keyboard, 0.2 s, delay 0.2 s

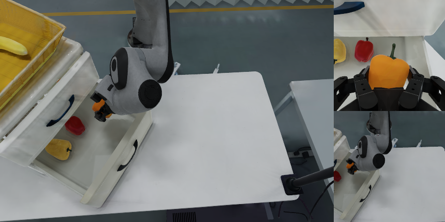R -229 695 392, -58 75 31, 45 -2 89, 61. Camera 862, 0 88 47, 100 -1 0

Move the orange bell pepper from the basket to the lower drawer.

> a24 f21 w12 i1 j3 x40
